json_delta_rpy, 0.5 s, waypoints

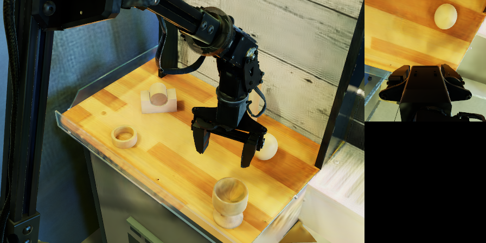R 312 22 78, -3 1 -100, 34 -94 -2, 56. Camera -54 -248 547, 53 51 -68, 69 -72 0

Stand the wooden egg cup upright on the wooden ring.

{"arm": {"position": {"x": -37.7, "y": -41.6, "z": 8.0}, "rotation": {"roll": 0.3, "pitch": -2.0, "yaw": -0.8}}}
